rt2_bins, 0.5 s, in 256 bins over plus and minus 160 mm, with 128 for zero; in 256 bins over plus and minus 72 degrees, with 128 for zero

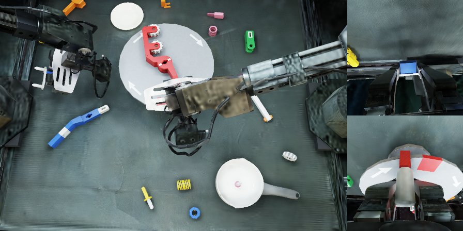R 31 -23 126, 47 8 -88, -16 99 0, 12. L 90 315 53, 0 60 -80, -100 -2 -1, 29. Camera -263 -23 776, 33 1 -95, 2 -100 0

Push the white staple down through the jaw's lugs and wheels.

0 128 128 128 128 128 128 255 129 124 156 98 118 128 253
